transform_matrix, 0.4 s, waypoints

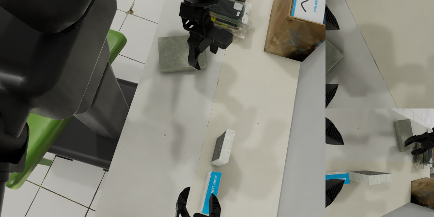R 401 -228 218, 1 76 -66, 100 0 1, 59. L 331 249 50, 34 -18 -93, -45 -89 1, 87. Camera 297 -231 969, -8 27 -96, 96 28 0
right matrix: -0.006 1.000 0.007 0.401 0.655 -0.002 0.755 -0.228 0.755 0.009 -0.655 0.218; gripper: 0.059
left matrix: 0.827 -0.451 0.337 0.331 -0.415 -0.893 -0.176 0.249 0.380 0.006 -0.925 0.050; gripper: 0.087

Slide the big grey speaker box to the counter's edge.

right matrix: 0.003 1.000 0.015 0.397 0.613 -0.013 0.790 -0.243 0.790 0.007 -0.613 0.218; gripper: 0.060
left matrix: 0.838 -0.426 0.341 0.331 -0.396 -0.905 -0.158 0.251 0.376 -0.002 -0.927 0.047; gripper: 0.088
